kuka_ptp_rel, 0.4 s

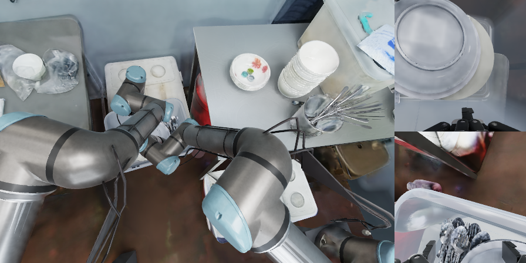R joints 128 -17 71 -135 -112 20, 527 50 -289, 11 -38 -92, -31 86 -40, 88. L joints 61 -16 61 -125 -83 -38, 720 198 -277, -10 21 -97, -14 96 22, 0. Camera 259 88 701, 31 -18 -93, -22 -97 11

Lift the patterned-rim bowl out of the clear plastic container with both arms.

R: PTP_REL {A1 0.12, A2 2.20, A3 -0.09, A4 -2.25, A5 -4.19, A6 -0.51}
R: GRIP(74.2)
L: GRIP(0.0)
